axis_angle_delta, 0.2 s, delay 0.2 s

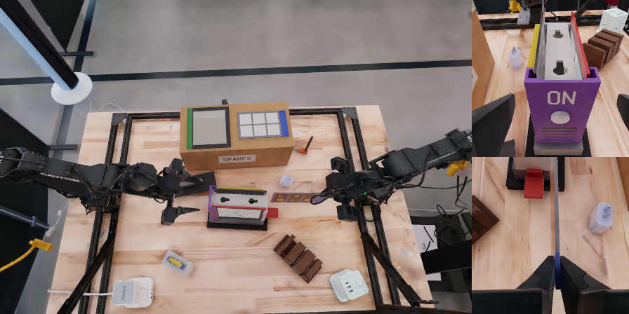R -28 -269 156, 3 56 -83, 100 -4 0, 3. L -33 122 199, -7 -90 -43, -100 8 0, 79. Camera -291 9 1034, 41 -1 -91, -3 -100 -1

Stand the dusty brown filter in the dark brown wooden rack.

right position: -1.5 -1.1 1.0; rotation: -0.01 0.00 1.00 8.6; gripper: 0.0
left position: 0.0 0.0 0.0; gripper: 7.9
